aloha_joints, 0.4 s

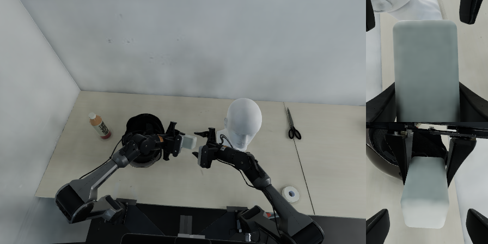R joints 31 66 -53 45 32 -103, 255 -49 282, 48 71 -52, 76 -4 64, 80. L joints -36 79 -63 -26 35 91, 278 19 257, 43 -62 -66, -76 15 -63, 51. Camera -85 -1 1012, 52 2 -86, 6 -100 2
[-0.635, 1.371, -1.103, -0.445, 0.612, 1.588, 0.52, 0.543, 1.157, -0.917, 0.785, 0.556, -1.794, 0.82]

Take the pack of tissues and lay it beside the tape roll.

[-0.632, 1.373, -1.129, -0.457, 0.611, 1.584, 0.11, 0.591, 1.208, -0.889, 0.885, 0.448, -1.872, 0.80]
